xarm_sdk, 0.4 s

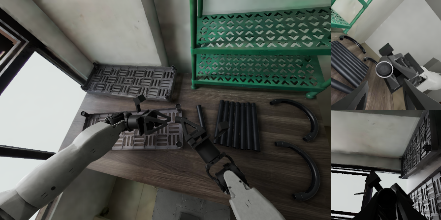R 478 53 180, 69 72 6, 9 0 -100, 22. L 474 119 174, 12 -98 12, -70 0 72, 45. Camera 333 -2 623, 37 27 -89, 21 -96 -20
right.set_servo_cartesian([477.9, 52.6, 179.9, -86.5, -3.6, -44.3])
right.set_gripper_position(208)
left.set_servo_cartesian([473.9, 119.1, 174.1, 80.4, -43.3, 13.7])
left.set_gripper_position(429)

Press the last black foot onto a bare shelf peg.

right.set_gripper_position(0)
left.set_servo_cartesian([482.3, 94.9, 182.3, 80.1, -44.0, 13.9])
left.set_gripper_position(438)
